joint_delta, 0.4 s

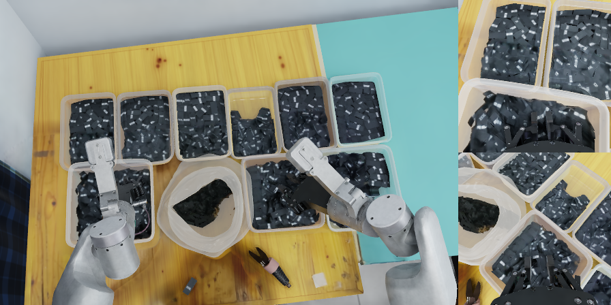R joints -2 24 1 -111 -17 53 60, 433 -189 115, 50 44 -75, 66 -75 0, 21. L joints -14 13 31 -93 -61 44 58, 503 141 43, 62 8 -78, 13 -99 0, 11. Camera 241 -43 1020, 29 -4 -96, -15 -99 0

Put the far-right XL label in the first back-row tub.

R500500500500500500500499 L500500501500502496498493
